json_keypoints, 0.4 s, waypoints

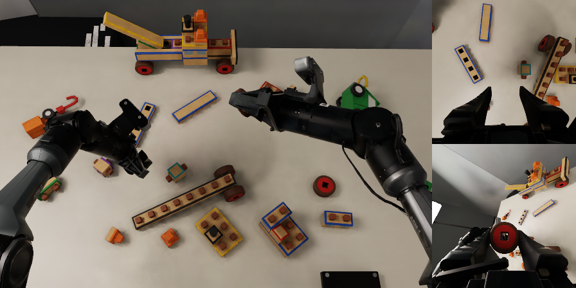R 359 -52 302, 44 83 -35, 22 -48 -85, 51. L 347 174 100, 19 -32 -93, -74 -67 8, 57. Camera 9 5 865, 43 -1 -90, 0 -100 1
{"right": {"points": [306.6, -151.0, 344.4, 351.3, -34.9, 332.1, 366.6, -68.6, 271.9]}, "left": {"points": [324.7, 211.9, 211.5, 318.9, 148.0, 103.1, 375.8, 199.1, 97.0]}}

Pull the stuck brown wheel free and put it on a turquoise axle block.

{"right": {"points": [306.5, -151.0, 344.4, 352.6, -37.6, 327.4, 365.2, -65.7, 277.0]}, "left": {"points": [320.6, 100.0, 205.2, 304.1, 70.7, 85.3, 354.5, 113.8, 86.2]}}
